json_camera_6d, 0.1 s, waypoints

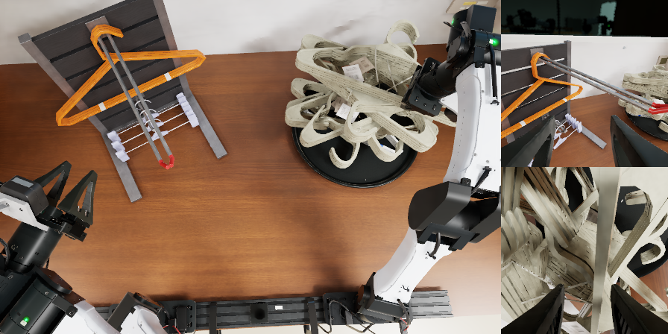R 350 -151 761, -6 7 100, -43 90 -9, 40. L -271 11 542, 35 -85 39, 94 29 -20, 47. Camera 900, -1 -36 -93
{"right": {"position": [0.350, -0.151, 0.761], "rotation": [0.900, 0.435, 0.026, -0.431, 0.898, -0.087], "gripper": 0.040}, "left": {"position": [-0.271, 0.011, 0.542], "rotation": [-0.057, -0.439, -0.897, 0.936, 0.289, -0.202], "gripper": 0.047}}

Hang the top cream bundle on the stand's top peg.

{"right": {"position": [0.347, -0.148, 0.764], "rotation": [0.905, 0.424, 0.009, -0.422, 0.902, -0.091], "gripper": 0.034}, "left": {"position": [-0.271, 0.011, 0.541], "rotation": [-0.054, -0.439, -0.897, 0.936, 0.290, -0.198], "gripper": 0.046}}
